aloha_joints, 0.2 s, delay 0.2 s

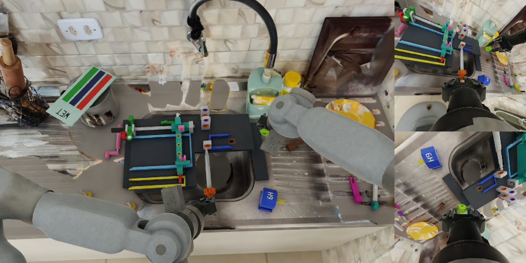R joints -112 -57 54 95 6 11 -38, 583 -296 108, 39 -3 -92, 51 84 18, 37. L joints -20 -66 66 -126 -148 -28 -72, 377 -109 97, 50 -34 -80, 2 -91 41, 15. Camera 126 -62 952, 48 -2 -88, -4 -100 0
[-0.353, -1.155, 1.159, -2.199, -2.577, -0.486, -1.260, 0.15, -1.959, -0.987, 0.951, 1.665, 0.101, 0.186, -0.663, 0.37]

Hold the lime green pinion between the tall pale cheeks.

[-0.353, -1.155, 1.159, -2.199, -2.577, -0.486, -1.260, 0.00, -1.836, -1.113, 1.050, 1.728, 0.132, 0.321, -0.728, 0.00]
